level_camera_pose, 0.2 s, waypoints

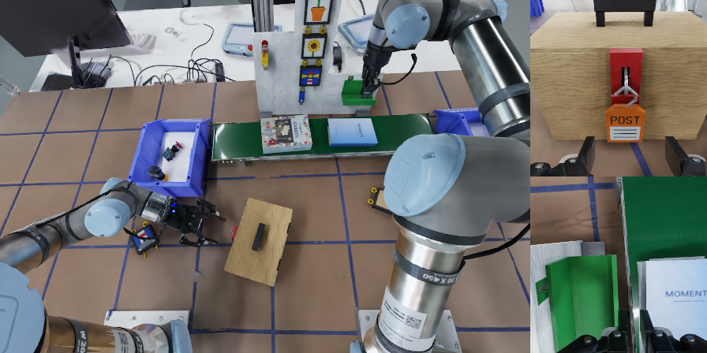R 293 640 588, 0 99 -15, -5 -15 -99, 15. L -183 732 156, 83 50 -25, -29 0 -96, 66. Camera 814, -5 91 41, 100 6 0
R573660397500599485495485401015 L454683289583550475471500404066

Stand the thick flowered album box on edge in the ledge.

R555651390494600496459494409031 L455683289583550475471500404065
